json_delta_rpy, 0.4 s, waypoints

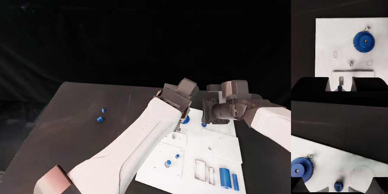R 469 -227 51, 52 2 -85, 5 -100 0, 39. L 411 -33 81, 40 -12 -91, -26 -97 2, 6. Camera 192 55 550, 63 0 -78, 4 -100 2

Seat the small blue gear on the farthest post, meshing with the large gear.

{"right": {"position": {"x": -1.3, "y": -0.1, "z": 1.6}, "rotation": {"roll": 0.0, "pitch": -0.2, "yaw": 0.3}, "grip": 0.51}, "left": {"position": {"x": 1.3, "y": -6.0, "z": -18.8}, "rotation": {"roll": 0.2, "pitch": -0.4, "yaw": 0.7}, "grip": 0.00}}
